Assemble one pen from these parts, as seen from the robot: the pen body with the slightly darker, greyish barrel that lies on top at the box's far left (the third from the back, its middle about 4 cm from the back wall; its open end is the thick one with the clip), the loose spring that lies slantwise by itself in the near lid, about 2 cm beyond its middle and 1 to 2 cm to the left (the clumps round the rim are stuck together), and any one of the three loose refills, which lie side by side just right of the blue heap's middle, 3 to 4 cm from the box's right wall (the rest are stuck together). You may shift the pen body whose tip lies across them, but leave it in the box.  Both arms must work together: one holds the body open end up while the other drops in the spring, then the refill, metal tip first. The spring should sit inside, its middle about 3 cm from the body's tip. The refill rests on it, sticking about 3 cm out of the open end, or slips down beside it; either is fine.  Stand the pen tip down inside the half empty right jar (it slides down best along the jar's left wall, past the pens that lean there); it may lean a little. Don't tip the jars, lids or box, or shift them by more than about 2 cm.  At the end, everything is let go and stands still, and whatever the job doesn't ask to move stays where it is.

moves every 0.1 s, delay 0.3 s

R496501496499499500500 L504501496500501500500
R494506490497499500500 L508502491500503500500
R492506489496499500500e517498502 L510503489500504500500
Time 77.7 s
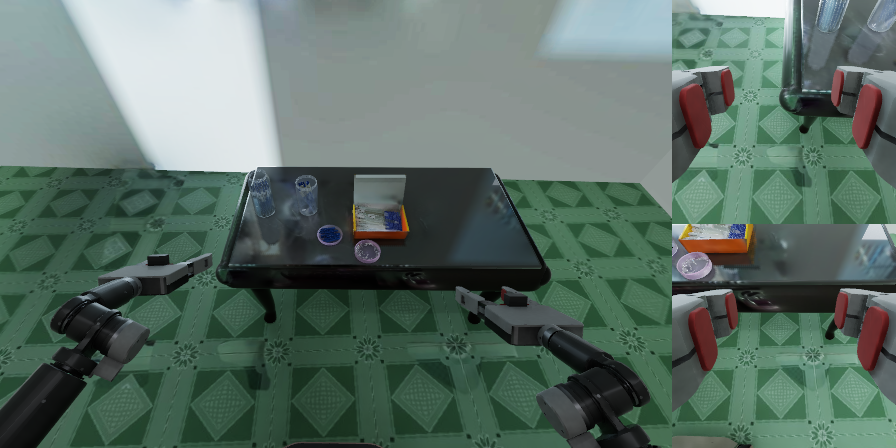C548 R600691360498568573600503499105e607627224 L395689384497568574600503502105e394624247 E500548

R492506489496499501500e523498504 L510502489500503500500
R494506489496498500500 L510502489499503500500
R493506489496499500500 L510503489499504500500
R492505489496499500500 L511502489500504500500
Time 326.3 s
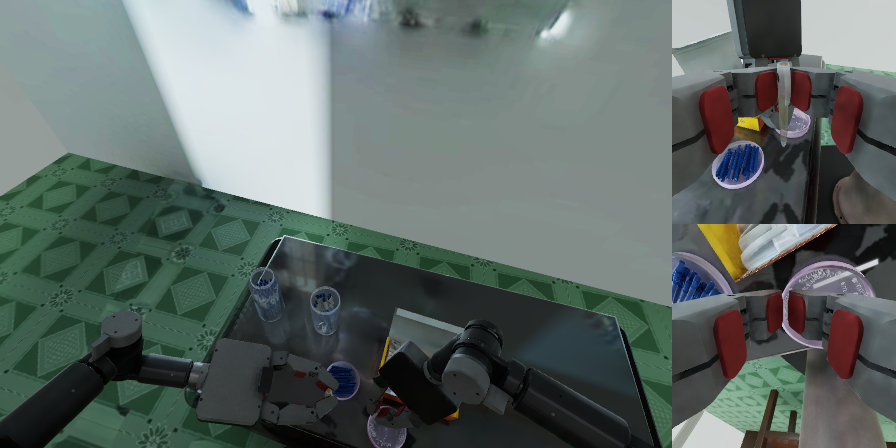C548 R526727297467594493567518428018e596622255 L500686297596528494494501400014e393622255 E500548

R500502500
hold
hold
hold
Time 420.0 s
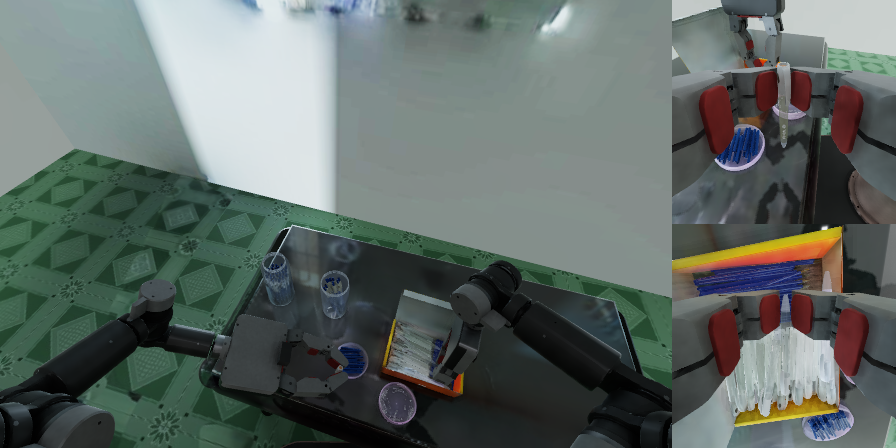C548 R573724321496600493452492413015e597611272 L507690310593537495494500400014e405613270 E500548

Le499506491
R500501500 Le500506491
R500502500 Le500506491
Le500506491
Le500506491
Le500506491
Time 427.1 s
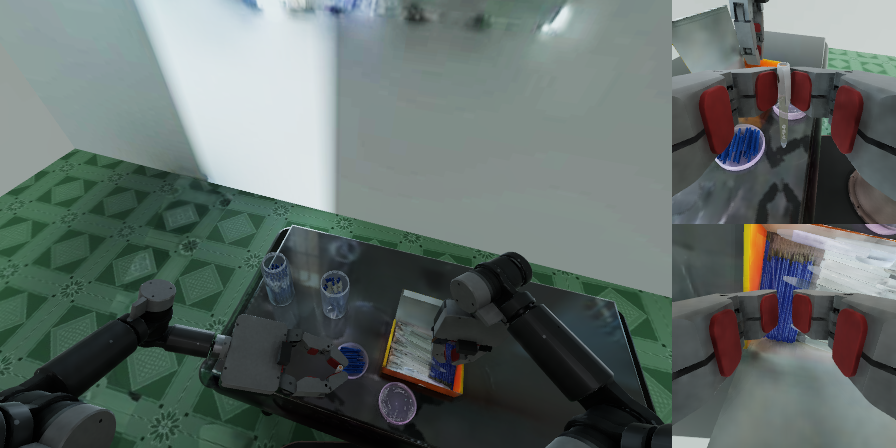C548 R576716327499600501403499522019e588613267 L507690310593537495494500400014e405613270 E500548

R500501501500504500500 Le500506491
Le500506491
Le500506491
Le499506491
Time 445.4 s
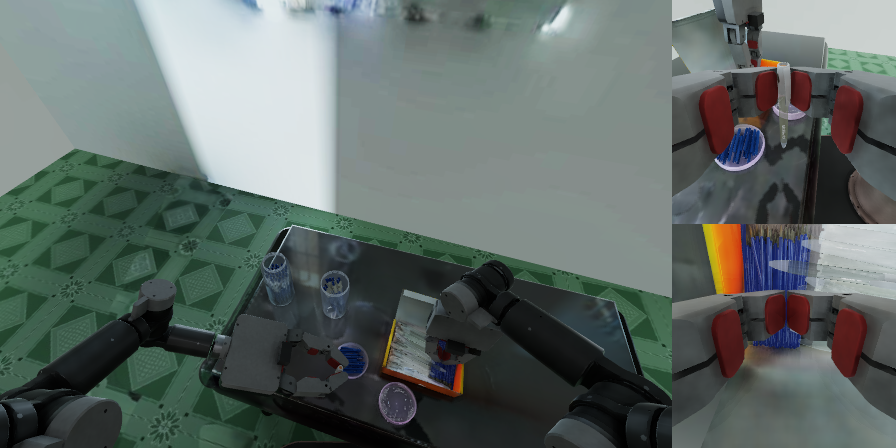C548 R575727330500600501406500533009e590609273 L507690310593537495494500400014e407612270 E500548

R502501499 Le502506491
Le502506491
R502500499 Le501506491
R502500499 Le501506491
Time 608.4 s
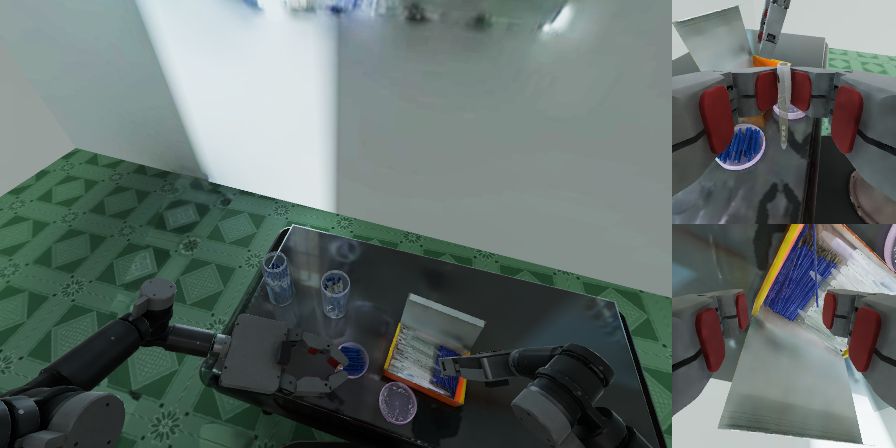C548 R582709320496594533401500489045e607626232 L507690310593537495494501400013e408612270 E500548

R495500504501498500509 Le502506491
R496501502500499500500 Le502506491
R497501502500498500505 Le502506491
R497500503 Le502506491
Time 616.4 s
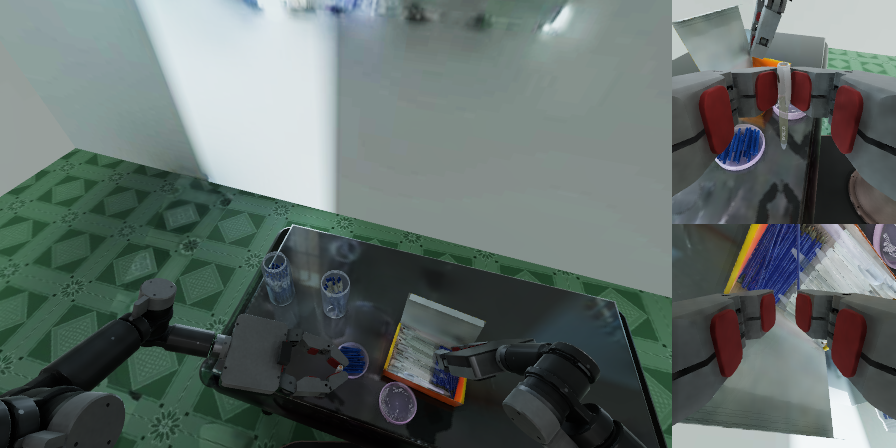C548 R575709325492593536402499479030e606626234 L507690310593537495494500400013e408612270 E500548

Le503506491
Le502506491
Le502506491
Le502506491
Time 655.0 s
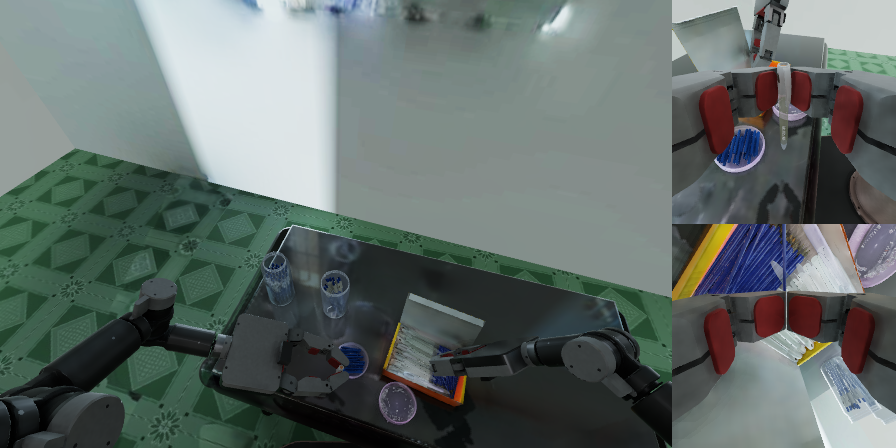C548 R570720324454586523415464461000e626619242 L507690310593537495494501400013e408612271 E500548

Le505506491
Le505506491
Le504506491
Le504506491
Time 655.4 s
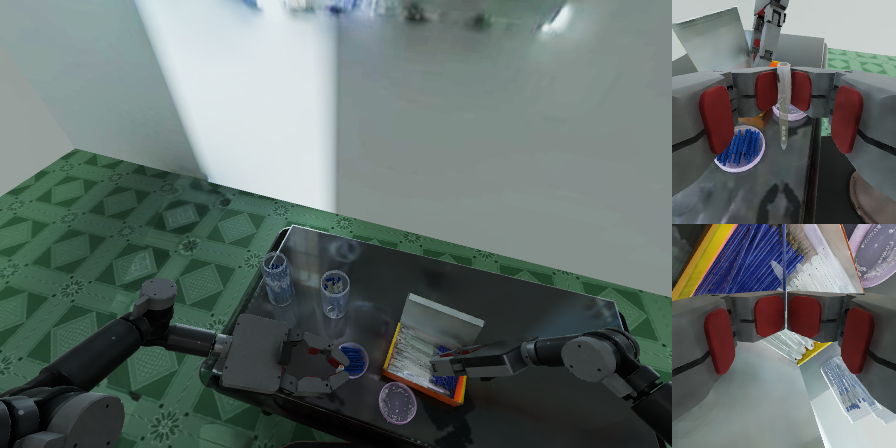C548 R569720324454586523415464461000e626619242 L507690310593537495494501400013e408612271 E500548

Le503506491
Le503506491
Le504506491
Le505506491
Le503506491
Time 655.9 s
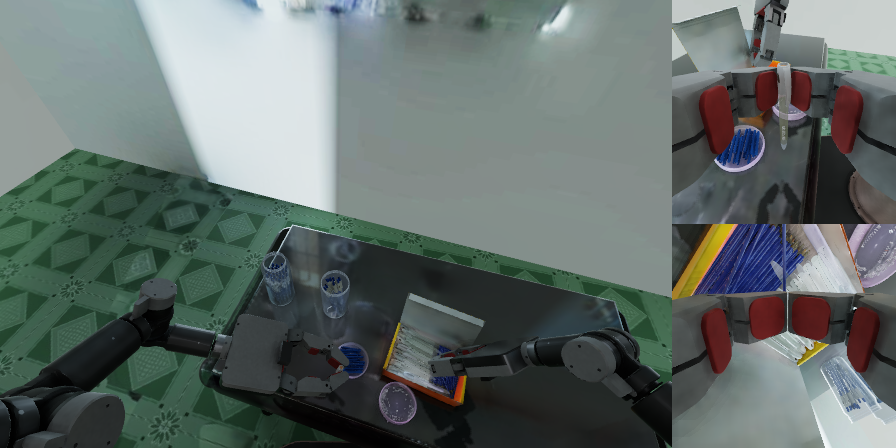C548 R569720324454586523415464461000e626619242 L507690310593537495494501400013e408612271 E500548

Le504506491
Le504506491
Le504506491
Le503506491
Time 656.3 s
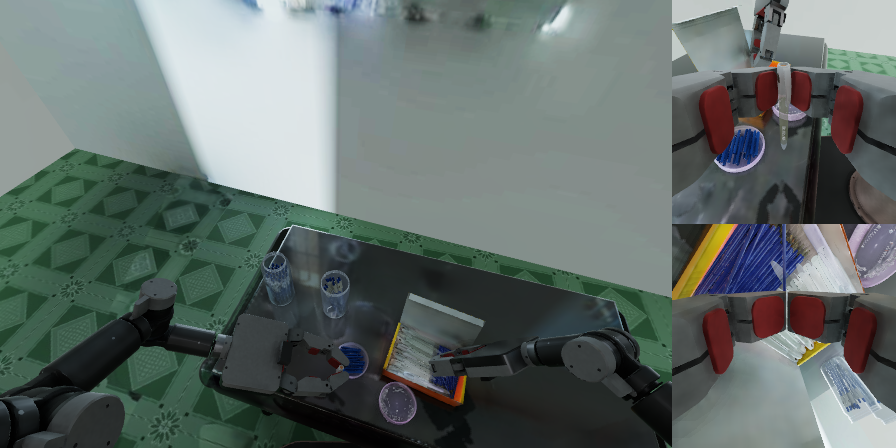C548 R569720324454586523415464461000e626619242 L507690309593537495494501400013e408612271 E500548

Le503506491
Le503506491
Le504506491
Le504506491
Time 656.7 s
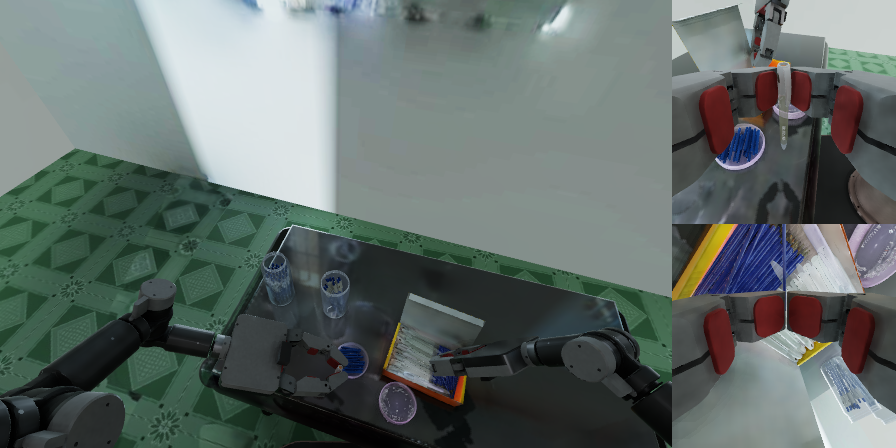C548 R569720324454586523415464461000e626619242 L507690309593537495494501400013e408612270 E500548

Le505506491
Le503506491
Le504506491
Le503506491
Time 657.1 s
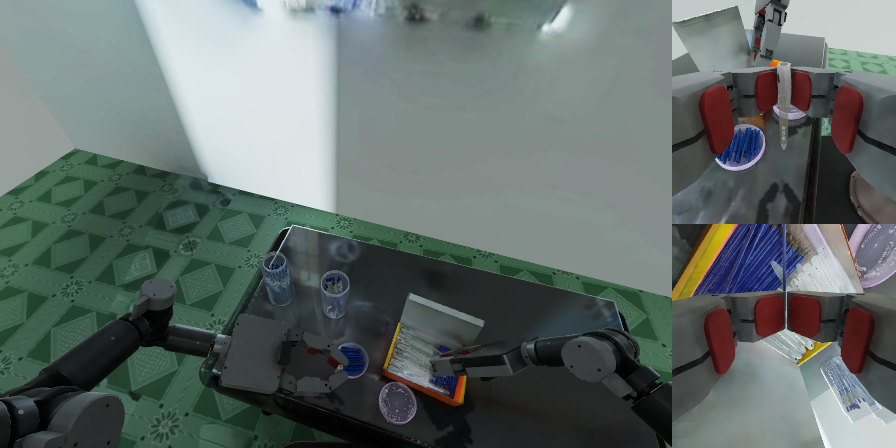C548 R569720324454586523415464461000e626619242 L507690310593537495494501400013e408612270 E500548

Le504506491
Le503506491
Le503506491
Le503506491
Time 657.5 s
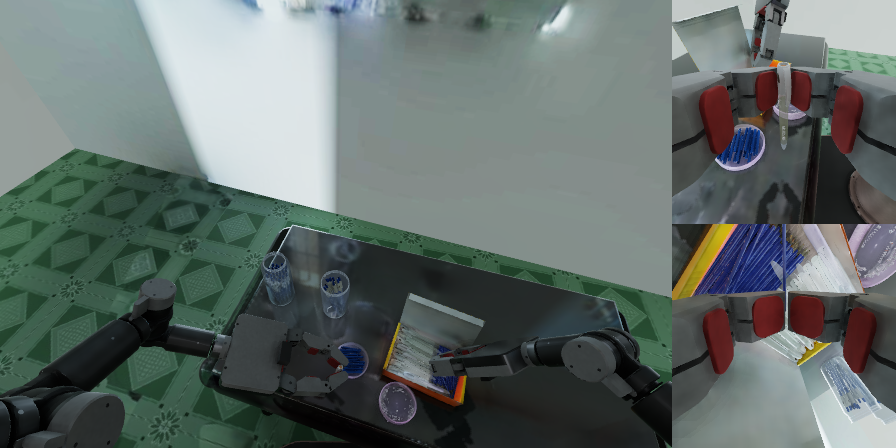C548 R569720324454586523415464461000e626619242 L507690310593537495494500400013e408612270 E500548

Le504506491
R500500500500500500514 Le503506490
R500500500500500500511 Le502506491
Le502506491
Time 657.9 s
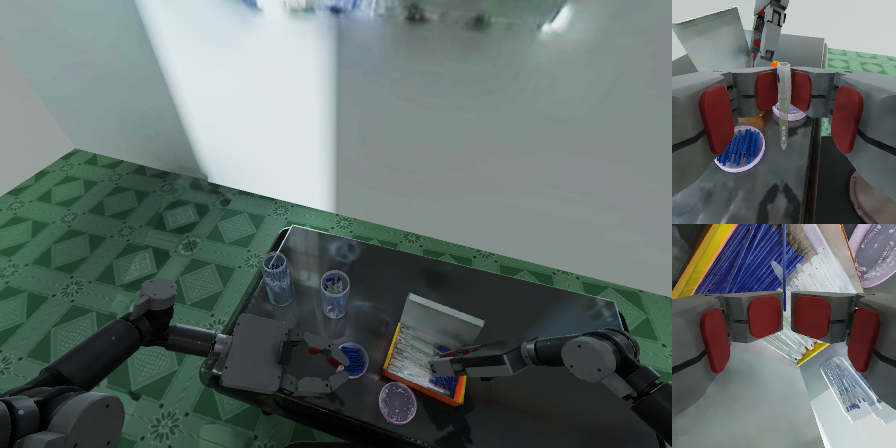C548 R569720324454586523415464461000e626619242 L507690310593537495494500400013e408612271 E500548

Le502506491
Le502506491
Le502506491
Le502506491
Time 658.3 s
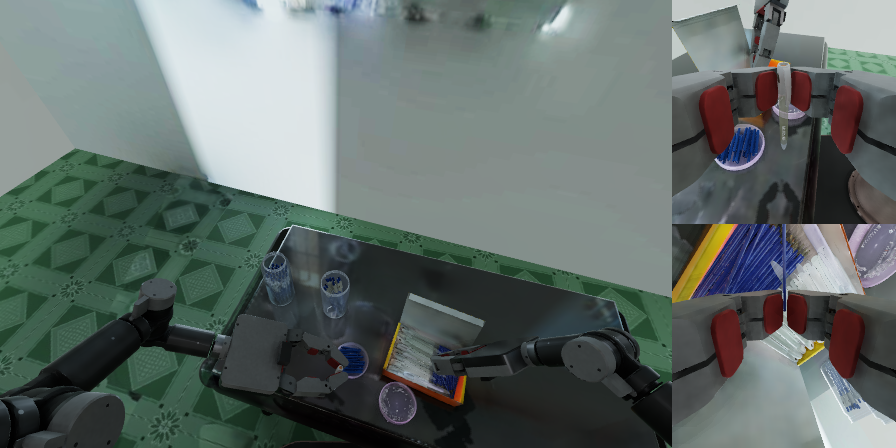C548 R569720324454586523415464461012e626619242 L507690309593537495494501400013e408612270 E500548

Le502506491
R500500500500500500506 Le502506491
R500500500500500500506 Le502506491
Le502506491
Le502506491
Le502506491
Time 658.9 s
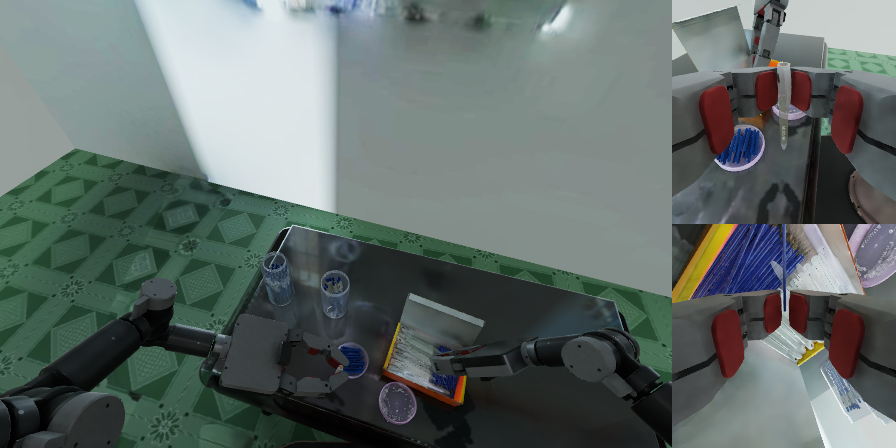C548 R569720324454586523415464461016e626619242 L507690309593537495494501400013e408612271 E500548

Le502506491
Le502506491
Le502506491
Le502506491
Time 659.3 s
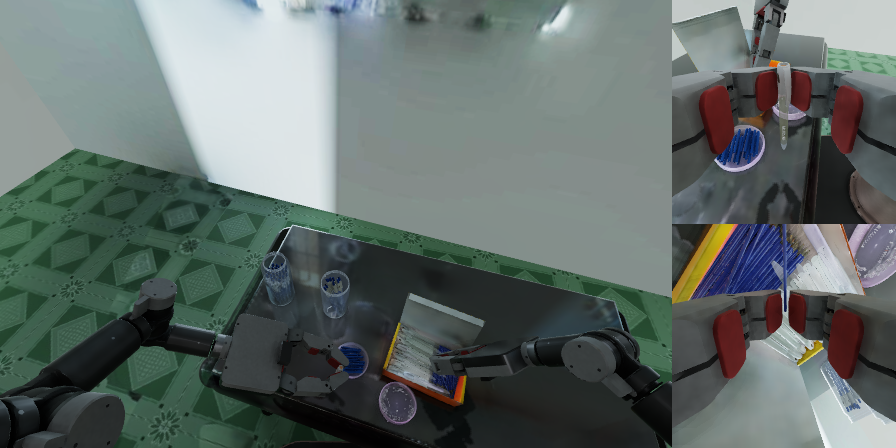C548 R569720324454586523415464461016e626619242 L507690309593537495494501400013e408612271 E500548

Le502506491
Le502506491
Le502506491
Le502506491
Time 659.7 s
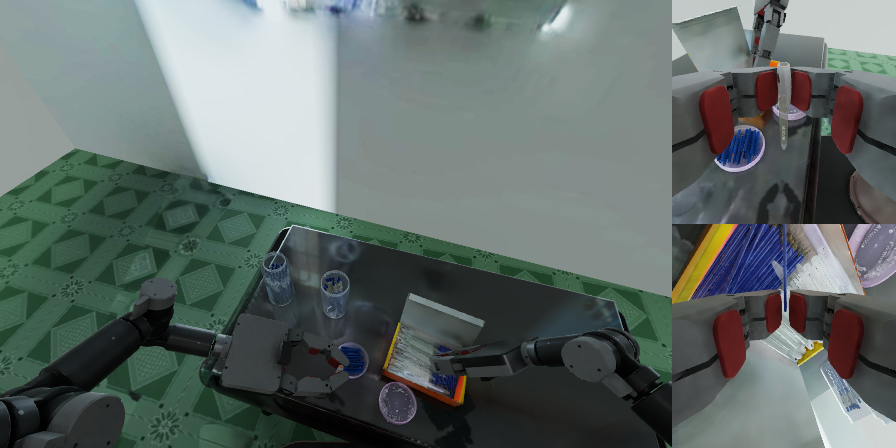C548 R569720324454586523415464461017e626619242 L507690309593537495494501400013e408612271 E500548

Le503506491
R500501501 Le503506491
R499502501 Le502506491
Le502506491
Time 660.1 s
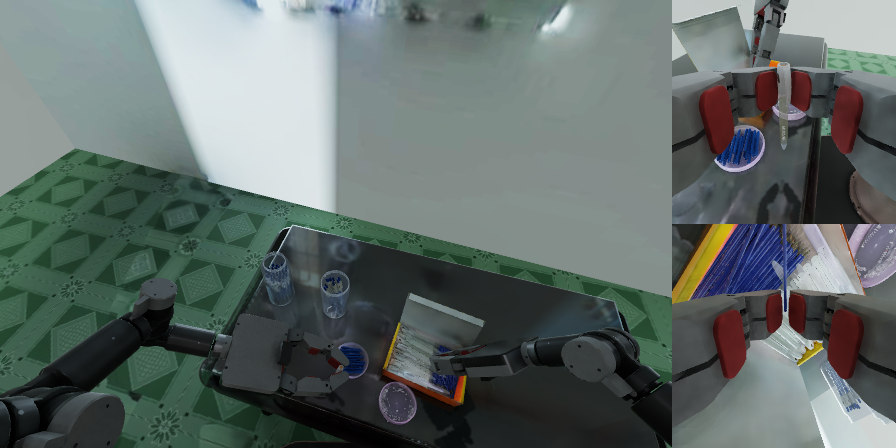C548 R569720324454586523415464461018e626619242 L507690310593537495494501400013e408612270 E500548

R499501501 Le502506491
R500502501 Le502506491
Le502506491
R499501501 Le502506491
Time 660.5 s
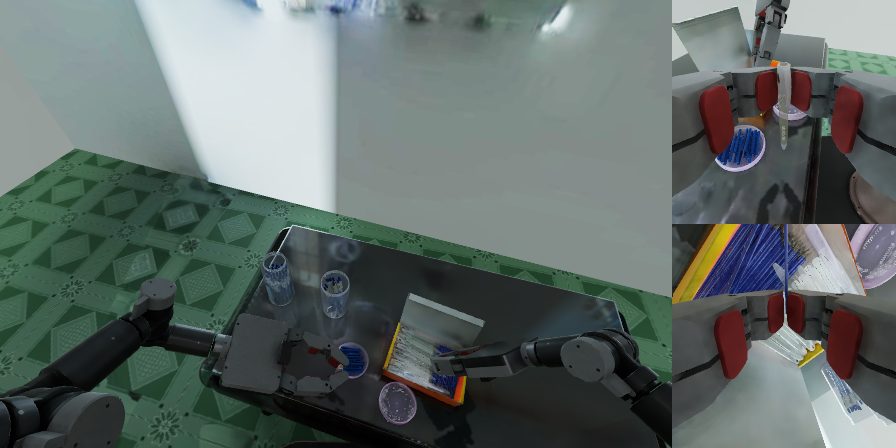C548 R570721324454586523415464462016e626619243 L507690310593537495494501400013e408612270 E500548

R499502501 Le502506491
R499502501 Le502506491
Le502506491
Le502506491
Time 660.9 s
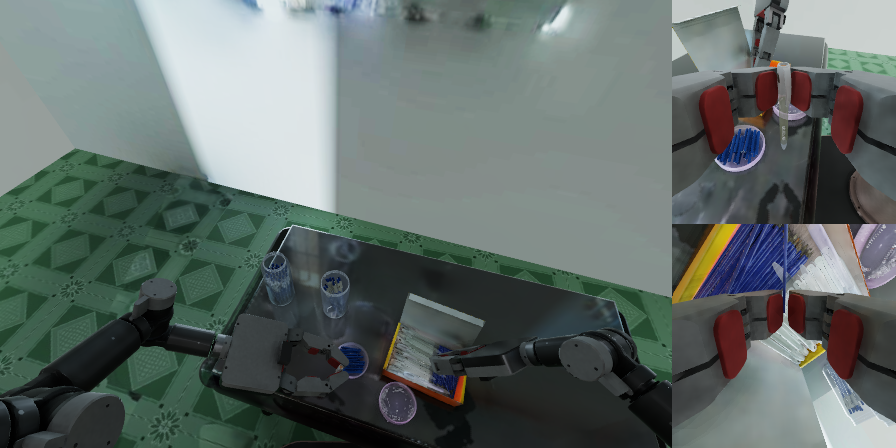C548 R570722325454586523415464462015e625619243 L507690310593537495494501400013e408612270 E500548

Le502506491
Le502506491
Le502506491
Le502506491
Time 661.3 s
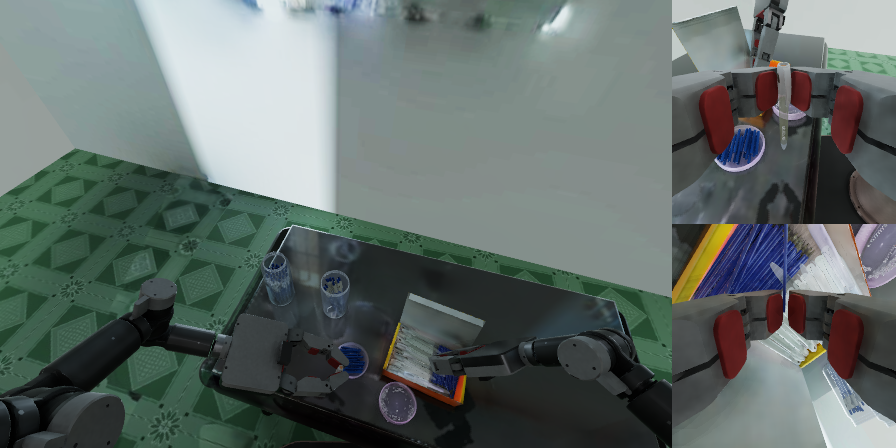C548 R569722325454586523415464462017e625619243 L507690310593537495494501400013e408612270 E500548

Le503506491
Le503506491
R500501500 Le502506491
Le502506491
Le502506491
R500501501 Le502506491
Le502506491
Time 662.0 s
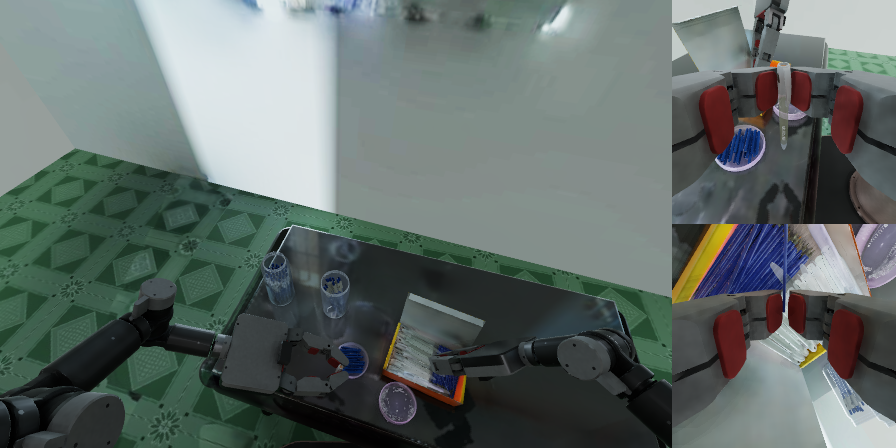C548 R569722325454586523415464462017e625619243 L507690310593537495494501400013e408612270 E500548

Le502506491
Le502506491
Le502506491
Le502506491
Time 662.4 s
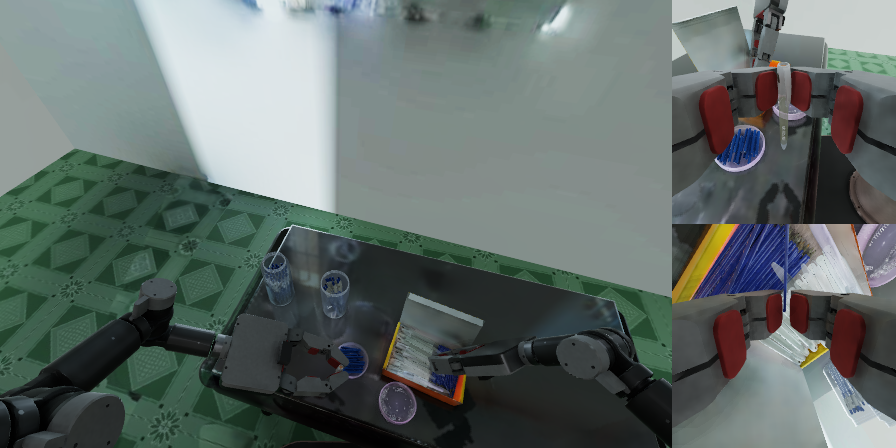C548 R569722325454586523415464462017e625619244 L507690310593537495494501400013e408612270 E500548

R500500499500500500494 Le502506491
R500500500500500500494 Le503506491
Le503506491
Le502506491
Le502506491
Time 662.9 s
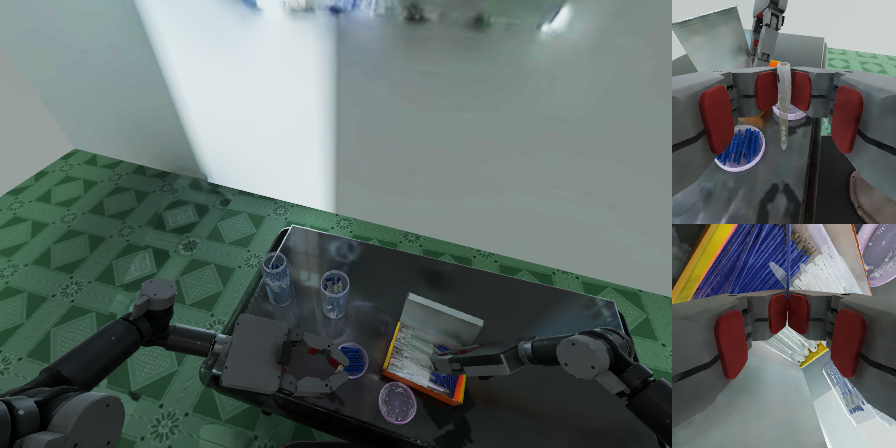C548 R569722326454586523415464462010e625619244 L507690310593537495494501400013e408612270 E500548

Le502506491
Le502506491
Le502506491
Le502506491
Le502506491
Le502506491
Le502506491
Le502506491
Le502506491
Le502506491
Le503506491
Le502506491
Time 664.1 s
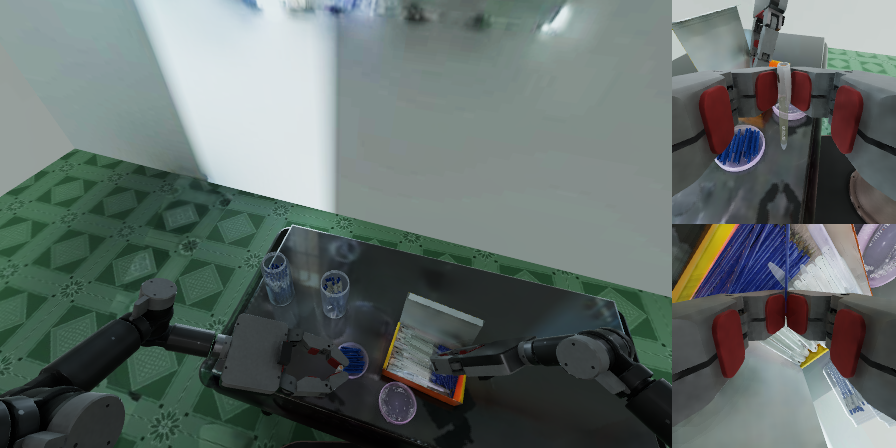C548 R569722325454586523415464462010e625619244 L507690310593537495494501400013e408612270 E500548

Le502506491
Le502506491
Le502506491
Le502506491
Le503506491
R500499501 Le503506491
R500498502 Le502506491
R500497502 Le502506491
R500497502 Le502506491
R500498502 Le502506491
Le502506491
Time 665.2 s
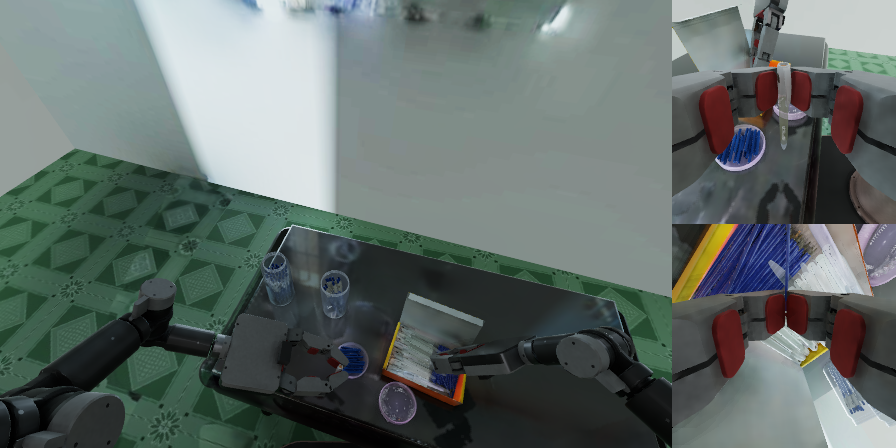C548 R570722326454586523415465461010e625619244 L507690310593537495494501400013e408612270 E500548

Le502506491
Le503506491
Le503506491
Le502506491
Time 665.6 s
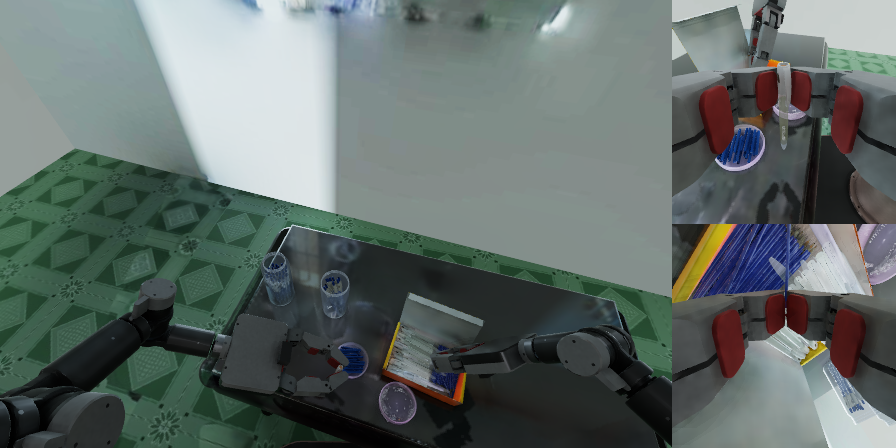C548 R570721326454586523415465461010e625619244 L507690310593537495494501400013e408612270 E500548

Le502506491
Le502506491
R500500501500500500508 Le503506491
R499500502500500500508 Le503506491
R498499502 Le502506491
R498499502 Le502506491
Le503506491
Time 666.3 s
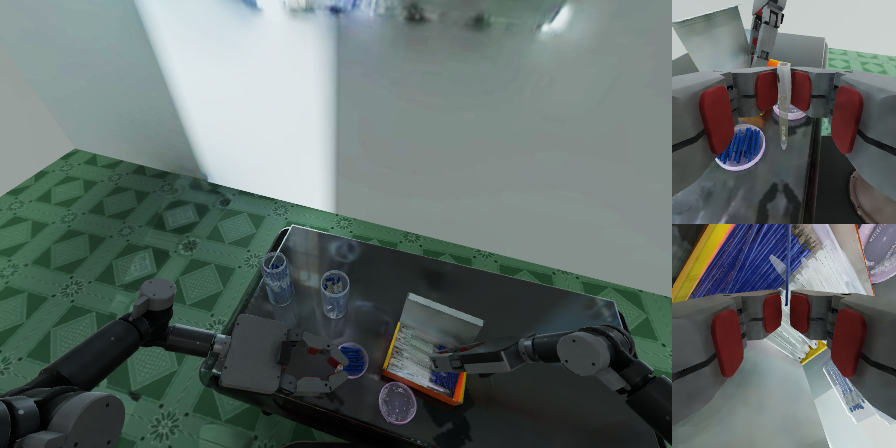C548 R570721327454586523415465461016e625619245 L507690310593537495494500400013e408612270 E500548

R499500502 Le503506491
Le504506491
Le503506491
Le502506491
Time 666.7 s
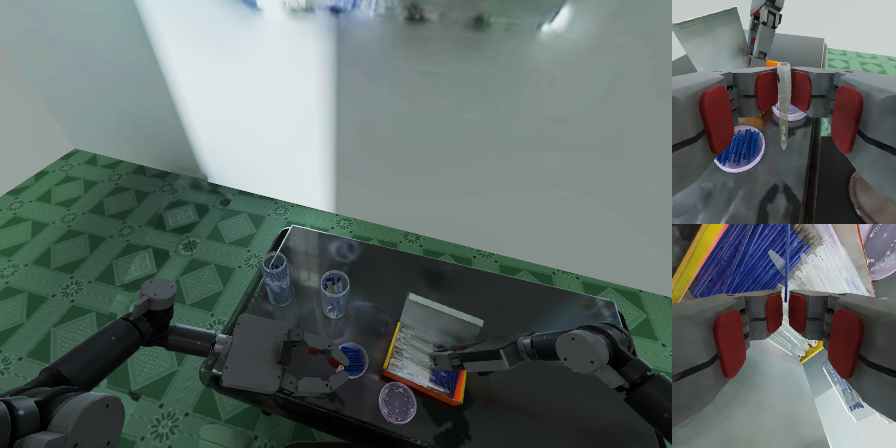C548 R569721328454586523415465461015e625619245 L507690310593537495494500400013e408612270 E500548

Le502506491
Le503506491
Le503506491
Le504506491
